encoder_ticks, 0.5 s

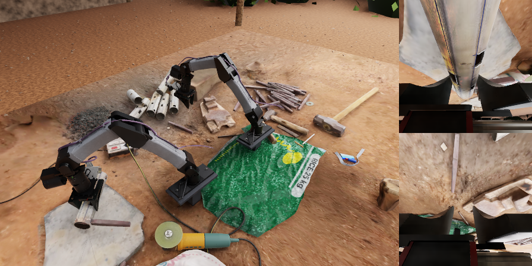R joints 12 132 113 -63 -2 -9, 437 -147 169, 12 6 -99, 36 -93 -1, 50. L joints 61 132 103 -66 5 107, 192 624 129, 4 -13 -99, -72 -70 6, 59. Camera -538 734 966, 56 -56 -61, -71 -71 0
2185,3552,3334,1330,2028,1949,50,2742,3552,3222,1291,2109,3263,59

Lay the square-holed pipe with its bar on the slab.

2243,3725,3435,1398,2059,2139,50,2760,3557,3145,1431,2105,3269,18
